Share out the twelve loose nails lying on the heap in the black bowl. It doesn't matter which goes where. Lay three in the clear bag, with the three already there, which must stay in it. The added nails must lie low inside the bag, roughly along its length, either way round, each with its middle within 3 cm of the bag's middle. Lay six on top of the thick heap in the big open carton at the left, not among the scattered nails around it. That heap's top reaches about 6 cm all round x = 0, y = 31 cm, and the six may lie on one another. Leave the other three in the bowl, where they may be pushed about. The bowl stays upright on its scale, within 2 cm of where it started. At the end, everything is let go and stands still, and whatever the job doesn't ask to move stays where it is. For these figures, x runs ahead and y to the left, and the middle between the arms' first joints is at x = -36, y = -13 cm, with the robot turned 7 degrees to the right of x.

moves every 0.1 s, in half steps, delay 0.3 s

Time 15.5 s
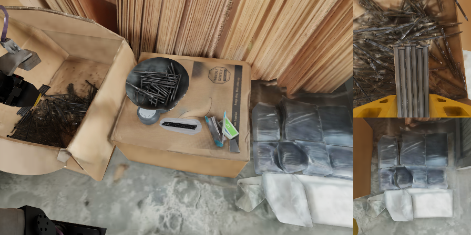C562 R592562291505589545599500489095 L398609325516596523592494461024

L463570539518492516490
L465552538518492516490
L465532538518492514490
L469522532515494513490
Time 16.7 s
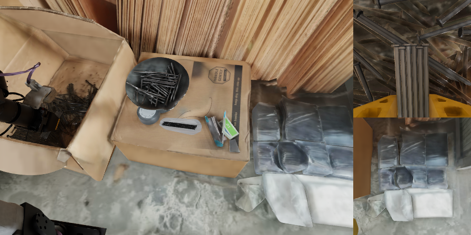C562 R592562291505589545599500489095 L391640325512596527595497470024

L480492509503494507490
L480492509503494507490
L480492509503494507490
L480490509503494507490
L480490509505494506490
L483490510505494506490
L483490510505494506490
L484490508504494505490
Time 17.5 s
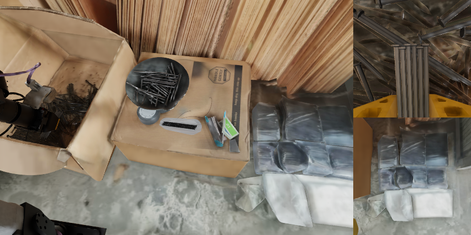C562 R592562291505589545599500489095 L391640326511596527595497470024

L485490507503496505490
L485490507503496505490
L485490507503496505490
L485490507503496505490
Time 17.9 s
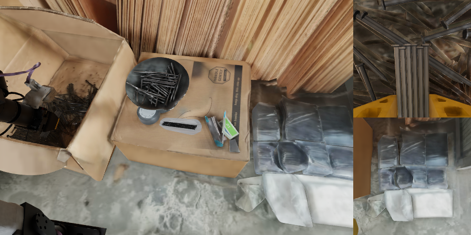C562 R592562291505589545599500489095 L390640326511596527596498471024

L485490507503496505490
L486490509504496505490
L488490508504496505490
L491490509504498503490
L493490510
L493490510
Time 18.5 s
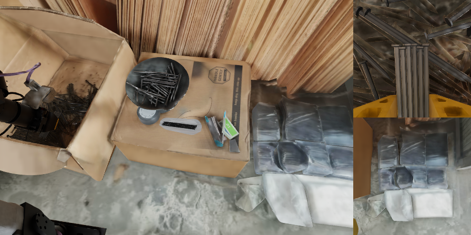C562 R592562291505589545599500489095 L390641326509596527596499471024

L493490510
L493490510505498502514
L493490510505498502510
L493490510505498502508
L494490507
L494490507
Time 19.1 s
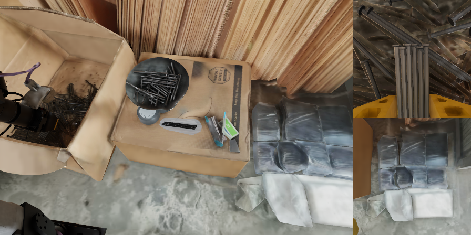C562 R592562291505589545599500489095 L389641326509596527596499472030

L496492506
L496492506
L496476506
L498464505
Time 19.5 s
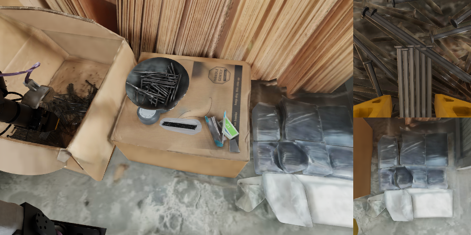C562 R592562291505589545599500489095 L389640326508596528596500473034

L498428505503500501507
L498398505503500501507
L501364502503502501513
L508350494500502500510
L536352488495512498510
L565360483491520495505
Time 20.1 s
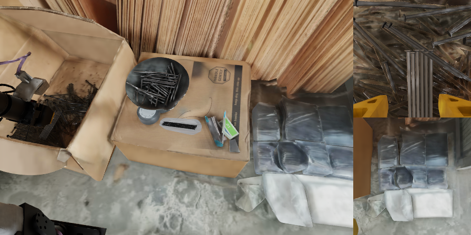C562 R592562291505589545599500489095 L388630328507595530596502473042

L604386482487536495500
L633406482487548495500
L644436477488558497500
L643454475490562498500
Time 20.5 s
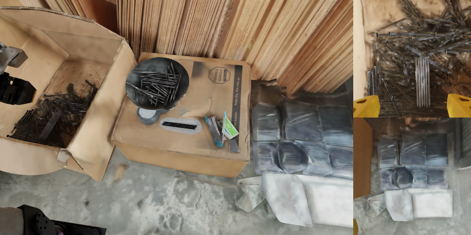C562 R592562291505589545599500489095 L390606332507594534595505469054

L636472474493564499500
L631478479497566499500
L628482482499568498500
L627484487501568497500
